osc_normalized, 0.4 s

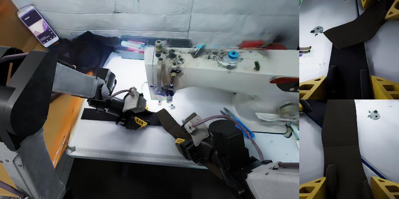R 248 -71 13, 55 52 -65, 68 -73 0, 47. L 309 72 14, -3 -85 -53, -100 3 2, 46. Camera 47 5 567, 51 9 -85, 9 -99 -4

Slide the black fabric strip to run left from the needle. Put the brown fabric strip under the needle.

[0.000, 0.000, 0.000, 0.000, 0.000, 0.000, 0.07, 0.001, 0.000, -0.024, 0.027, 0.002, 0.000, 0.09]
